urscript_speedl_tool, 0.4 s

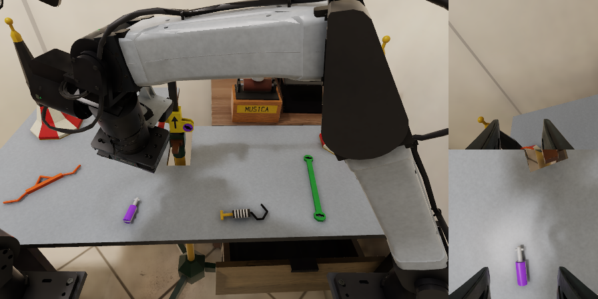R -145 344 359, -8 91 41, 96 19 -23, 50. L -277 68 493, -20 15 97, 89 44 11, 32. Camera 465, 2 66 75, 100 -3 0

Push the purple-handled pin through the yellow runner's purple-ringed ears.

speedl(in_tool([-0.071, -0.020, 0.071, -0.25, -0.30, -0.17]), a=5) # right
rq_move(124) # right
speedl(in_tool([0.001, -0.001, 0.000, 0.00, 0.00, 0.00]), a=5) # left
rq_move(172) # left
